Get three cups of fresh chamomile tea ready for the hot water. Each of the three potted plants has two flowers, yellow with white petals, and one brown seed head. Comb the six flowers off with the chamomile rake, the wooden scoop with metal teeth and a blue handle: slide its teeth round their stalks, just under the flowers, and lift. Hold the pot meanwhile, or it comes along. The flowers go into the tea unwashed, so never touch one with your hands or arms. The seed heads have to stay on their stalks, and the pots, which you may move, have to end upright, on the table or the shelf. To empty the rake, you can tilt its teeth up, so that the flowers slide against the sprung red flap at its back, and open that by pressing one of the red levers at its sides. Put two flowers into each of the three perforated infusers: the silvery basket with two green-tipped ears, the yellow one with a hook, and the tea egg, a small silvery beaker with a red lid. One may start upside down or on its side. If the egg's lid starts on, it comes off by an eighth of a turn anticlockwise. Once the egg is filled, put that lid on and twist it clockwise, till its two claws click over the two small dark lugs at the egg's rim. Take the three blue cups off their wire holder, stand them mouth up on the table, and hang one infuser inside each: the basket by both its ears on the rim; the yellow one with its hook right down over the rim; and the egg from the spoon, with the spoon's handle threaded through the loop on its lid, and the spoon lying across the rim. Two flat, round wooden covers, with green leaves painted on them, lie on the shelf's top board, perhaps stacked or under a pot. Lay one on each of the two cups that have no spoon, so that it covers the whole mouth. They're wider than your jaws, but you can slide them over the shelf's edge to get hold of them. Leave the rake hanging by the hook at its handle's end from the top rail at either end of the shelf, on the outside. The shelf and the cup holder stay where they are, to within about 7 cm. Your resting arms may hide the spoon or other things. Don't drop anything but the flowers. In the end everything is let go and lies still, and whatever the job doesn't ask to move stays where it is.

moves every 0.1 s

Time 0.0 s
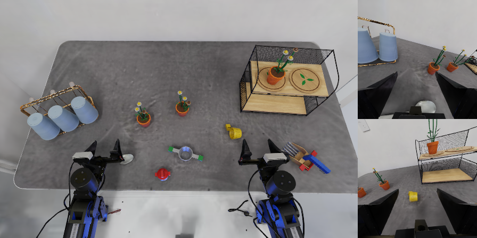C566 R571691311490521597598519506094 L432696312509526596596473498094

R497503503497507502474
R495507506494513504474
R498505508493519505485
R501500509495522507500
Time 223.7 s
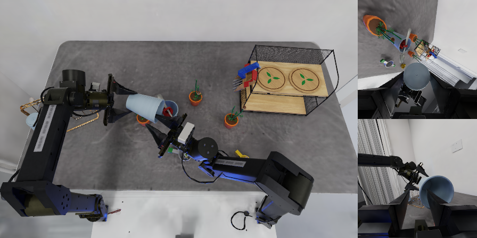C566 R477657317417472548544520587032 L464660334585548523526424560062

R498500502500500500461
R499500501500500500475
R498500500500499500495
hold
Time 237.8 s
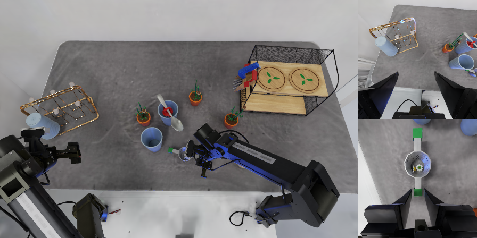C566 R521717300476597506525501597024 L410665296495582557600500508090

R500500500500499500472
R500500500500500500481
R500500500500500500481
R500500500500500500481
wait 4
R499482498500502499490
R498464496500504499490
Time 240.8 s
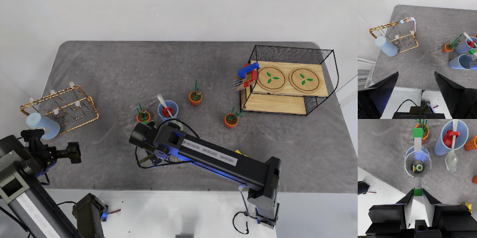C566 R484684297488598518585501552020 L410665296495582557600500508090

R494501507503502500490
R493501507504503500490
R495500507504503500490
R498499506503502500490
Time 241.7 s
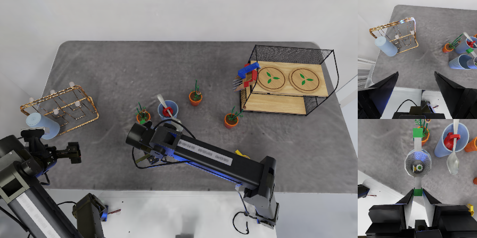C566 R482685299488597521586500551020 L410665296495582557600500508090

R500499503
hold
hold
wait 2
R498505505499500500490
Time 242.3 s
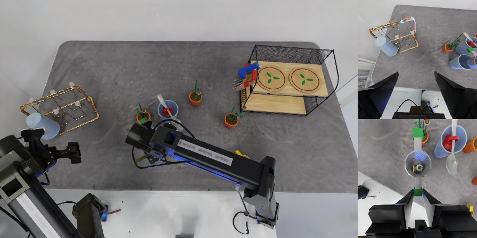C566 R482685299488597522586500551020 L410665296495582557600500508090

R496511511498500501490
R496517508
R498518504
R499517499
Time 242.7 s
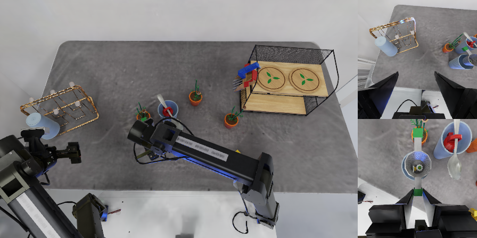C566 R482691303488597521587500549020 L410665296495582557600500508090

R498509498
R498506498
R499506498
R500508498
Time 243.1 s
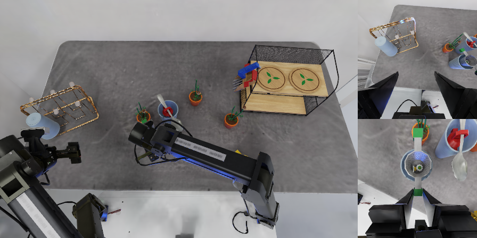C566 R482694303488597521587500549020 L410665296495582557600500508090

R499507498
R499506498
R499507498
R500505498
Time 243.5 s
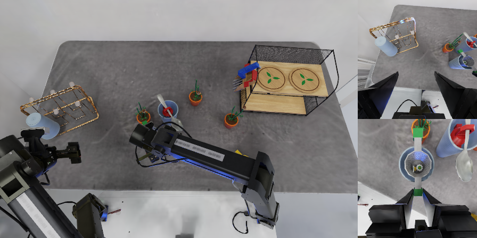C566 R482697302488597521587500549020 L410665296495582557600500508090

R499501498
R499499498
R500499498
R500499498
R499499498
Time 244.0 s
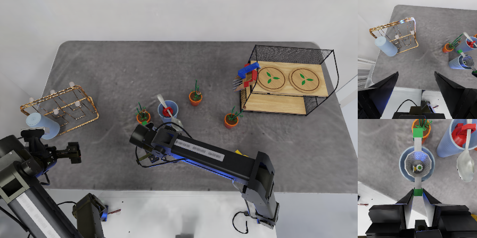C566 R481697302487597520587501550020 L410665296495582557600500508090

hold
hold
hold
hold
R500503500
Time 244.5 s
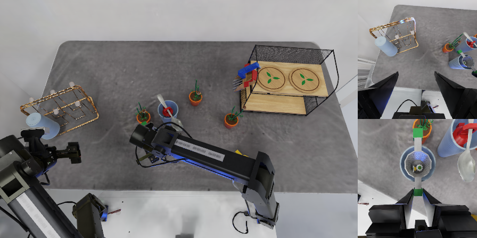C566 R481697302487597520586501550020 L410665296495582557600500508090

R500506500
R500505500
R500505500
R500506500
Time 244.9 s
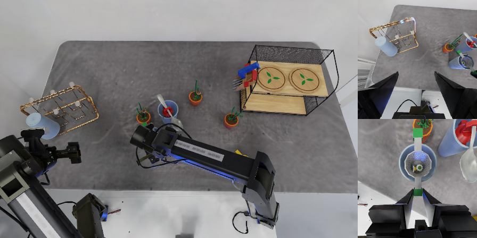C566 R481699302486597520586502550020 L410665296495582557600500508090

R500508500
R500500500
R500500500500500500490
hold
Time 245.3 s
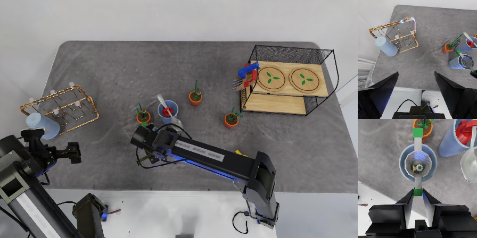C566 R481699302486597520586502550020 L410665296495582557600500508090

hold
hold
hold
R500501500500500500515 L487501508501498501500
R500501500500500500515 L474502516501496501500
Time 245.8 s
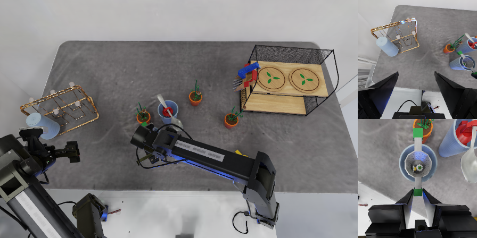C566 R481699302486597521586502550026 L407665298494582557599500510090

R500501500500500500513 L466503522502496501500
L477501516502498501500
R502489498 L478501516503498502500
R504479495501500501500 L474503518502497502500
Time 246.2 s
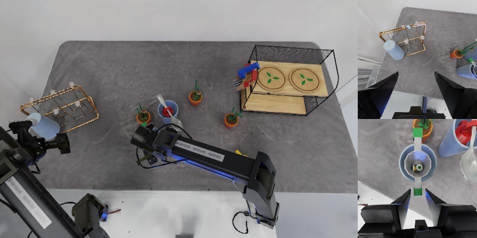C566 R481698302486597520586502550034 L397667304491581558599501514090

R506471494501500502500 L466506522502496502500
R504478496 L476504515502497501500
R504486499504499504506 L476505514502497502500
R504489501506498506506 L473509517502496501500
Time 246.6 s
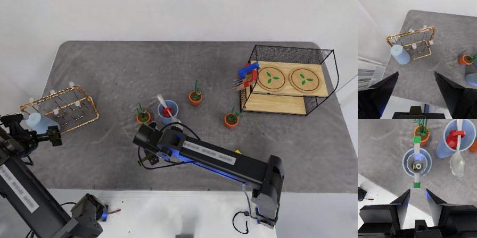C566 R483691300482596523586504551037 L388669311488580559598502518090

R502485502509497509500 L468512521502495501500
R500489503507497507500 L477508514501497501500
R500492503506497508500 L478510513501497502500
R500493503507497509500 L474514515501496502500
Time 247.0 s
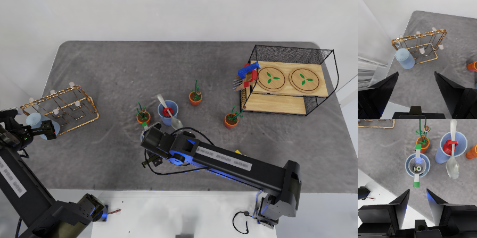C566 R484687300471591529583508555039 L379674317486579559598502521090

R500490503509496510500 L469518518501495502500
R498491504507497508500 L478512512501496501500
R499492505507498508500 L478512513502497502500
R500492504507497509500 L474516515502496502500
